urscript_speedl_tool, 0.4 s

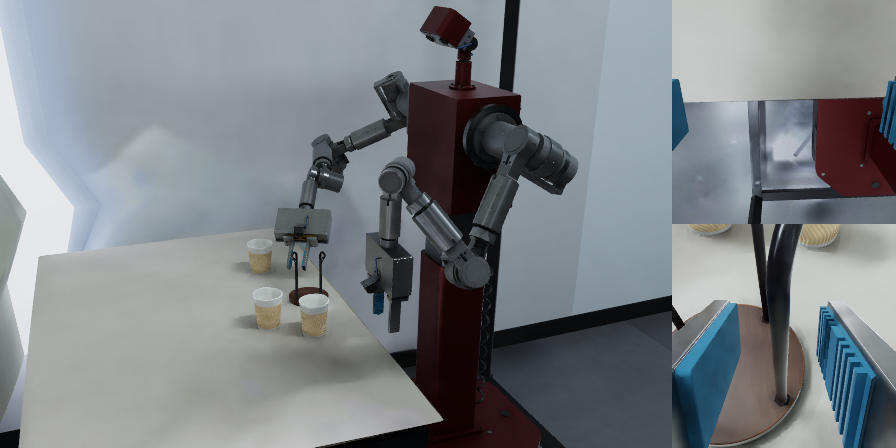R -102 772 1813, -11 57 -82, -99 1 14, 30. L 105 724 1417, -1 100 2, -33 -3 94, 74. Camera 857, 0 34 94, 100 0 0

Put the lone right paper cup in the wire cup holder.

speedl(in_tool([0.014, 0.030, -0.109, 0.00, 0.00, 0.01]), a=5) # right
rq_move(152) # right
speedl(in_tool([0.000, 0.000, 0.000, 0.00, 0.00, 0.00]), a=5) # left
rq_move(0) # left
